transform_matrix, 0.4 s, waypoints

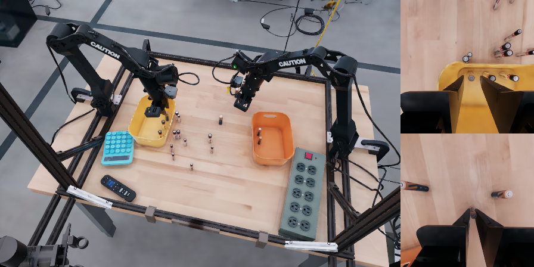R 149 -72 38, 5 26 -96, 98 -19 0, 9. L 19 209 71, 1 -27 -96, -100 -1 -1, 30. Camera -666 -84 993, 54 12 -83, 22 -98 0
right matrix: 0.186 0.981 0.048 0.149 0.945 -0.192 0.264 -0.072 0.269 -0.003 -0.963 0.038; gripper: 0.009
left matrix: 0.011 -1.000 0.011 0.019 -0.962 -0.014 -0.272 0.209 0.272 -0.008 -0.962 0.071; gripper: 0.030

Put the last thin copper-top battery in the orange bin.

right matrix: 0.161 0.986 0.043 0.117 0.949 -0.167 0.269 -0.090 0.272 -0.002 -0.962 0.121; gripper: 0.000
left matrix: -0.017 -1.000 0.004 0.003 -0.963 0.016 -0.271 0.168 0.271 -0.009 -0.963 0.146
